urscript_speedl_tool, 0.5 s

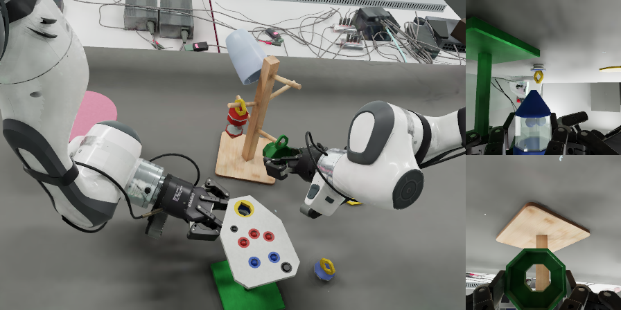R 206 668 583, -42 62 66, -84 1 -54, 68. L 108 672 399, 95 24 -20, 20 3 98, 40. Camera 787, 11 75 65, 99 -14 0

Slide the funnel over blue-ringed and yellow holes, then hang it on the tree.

speedl(in_tool([-0.001, 0.000, 0.006, 0.00, 0.00, 0.00]), a=5) # right
rq_move(171) # right
speedl(in_tool([0.000, 0.000, 0.000, 0.00, 0.00, 0.00]), a=5) # left
rq_move(252) # left
